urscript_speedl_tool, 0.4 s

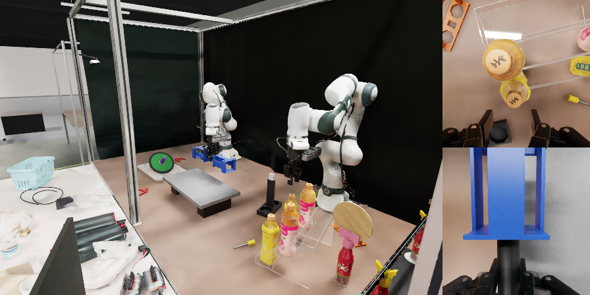R -56 529 1543, -1 100 -1, -78 -1 -62, 27. L 332 468 1051, 0 100 0, -75 0 -66, 52. Camera 755, 0 28 96, 100 0 0

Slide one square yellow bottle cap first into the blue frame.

speedl(in_tool([0.074, 0.069, 0.045, -0.01, 0.00, -0.01]), a=5) # right
rq_move(255) # right
speedl(in_tool([0.000, 0.000, 0.000, 0.00, 0.00, 0.00]), a=5) # left
rq_move(104) # left
